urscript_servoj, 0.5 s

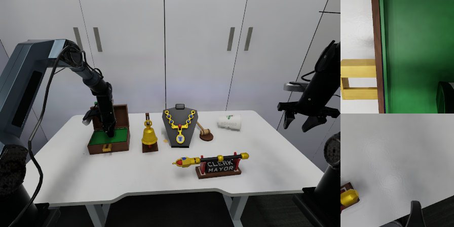R joints -23 81 -32 3 29 -3, 232 -397 221, 23 -9 -97, -36 -93 0, 48. L joints -5 142 -96 2 46 -102, 446 274 61, 0 1 -100, 99 11 0, 10. Camera -175 34 505, 87 -5 -48, -6 -100 0
servoj([-0.4100, 1.4061, -0.5519, 0.0544, 0.5118, -0.0588]) # right
rq_move(133) # right
servoj([-0.0877, 2.4816, -1.6723, 0.0271, 0.8002, -1.7803]) # left
rq_move(230) # left

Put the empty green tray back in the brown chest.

rq_move(132) # right
servoj([-0.0889, 2.4720, -1.6476, 0.0288, 0.7769, -1.7823]) # left
rq_move(159) # left
